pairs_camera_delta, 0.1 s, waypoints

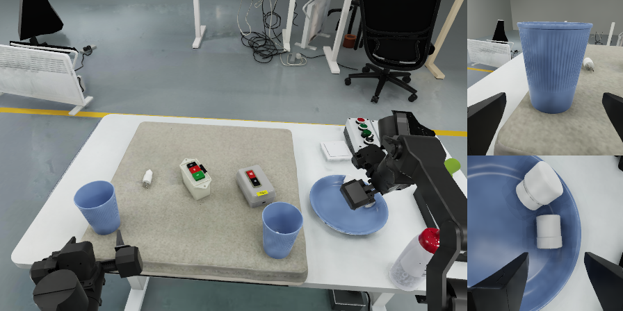R 354 92 762, 15 41 90, 92 -39 3, 49. L -284 173 629, -19 -56 80, 98 -12 14, 86. Camera 605, 2 -74 -67

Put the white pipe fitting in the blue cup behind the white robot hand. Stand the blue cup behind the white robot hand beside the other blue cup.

R: position x=+5 y=+18 z=+30 rotation rx=+1.0 ry=-4.4 rz=+1.1 | L: position x=-7 y=-28 z=+39 rotation rx=+0.5 ry=+0.1 rz=+0.3 grip=+1
